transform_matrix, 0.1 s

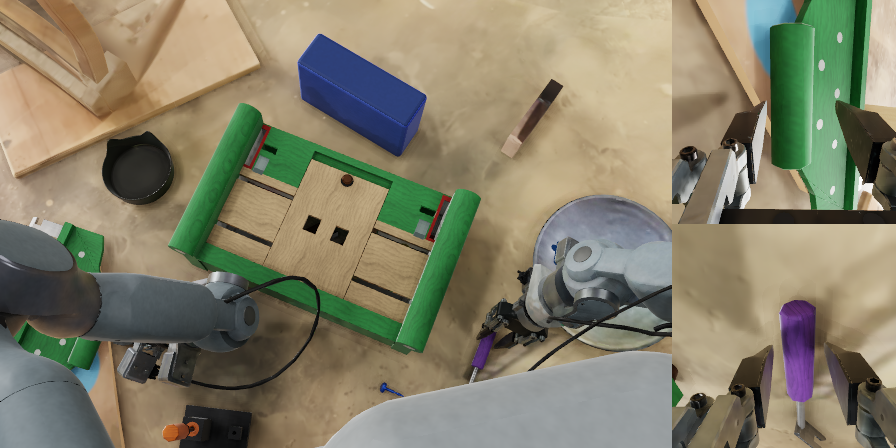R 183 -228 19, -15 37 -92, -56 -80 -23, 35. L 309 403 78, 13 74 -66, 34 59 73, 45. Camera 109 56 1221, 26 -5 -96, -20 -98 0
right matrix: 0.817 -0.559 -0.146 0.183 -0.478 -0.796 0.370 -0.228 -0.323 -0.232 -0.917 0.019; gripper: 0.035
left matrix: -0.931 0.340 0.130 0.309 0.321 0.595 0.737 0.403 0.173 0.728 -0.663 0.078; gripper: 0.045

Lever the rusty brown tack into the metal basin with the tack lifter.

right matrix: 0.816 -0.558 -0.147 0.183 -0.478 -0.796 0.371 -0.228 -0.324 -0.233 -0.917 0.018; gripper: 0.032
left matrix: -0.934 0.333 0.129 0.313 0.316 0.600 0.735 0.402 0.168 0.727 -0.666 0.080; gripper: 0.046
